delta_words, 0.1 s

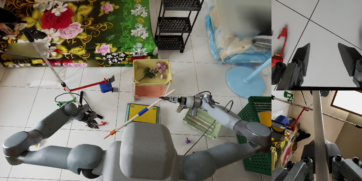R 188 1007 462, -99 3 16, -8 -93 -35, 15. L -262 1273 347, 45 88 -10, 39 -30 -87, 46. Camera 1535, 2 89 45, 100 -2 0

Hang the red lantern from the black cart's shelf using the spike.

R right 0 close 15 L left 34 down 104 away 34 tipaway 5 cw 7 tipleft 13 open 1
